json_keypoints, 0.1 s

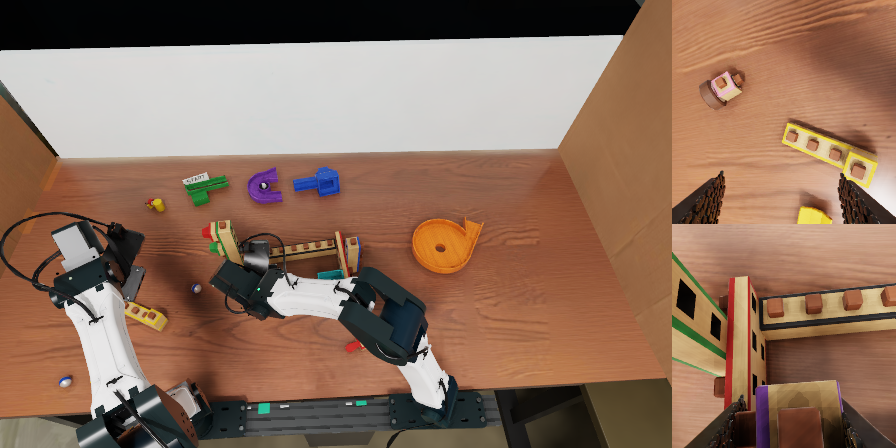R 307 132 97, 71 12 -69, 13 -99 -4, 43. L 250 399 213, 49 29 -82, -15 -90 -41, 57. Camera -150 -30 964, 56 -2 -83, -4 -100 0
{"right": {"points": [221.4, 117.5, 180.0, 302.8, 162.8, 98.1, 310.9, 100.6, 95.9]}, "left": {"points": [190.5, 364.5, 311.6, 243.9, 364.8, 197.4, 255.5, 434.1, 229.1]}}

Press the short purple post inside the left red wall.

{"right": {"points": [221.8, 113.1, 172.0, 306.9, 133.9, 89.4, 309.3, 114.1, 89.3]}, "left": {"points": [190.5, 364.6, 311.6, 243.9, 364.5, 197.4, 255.7, 434.1, 229.1]}}
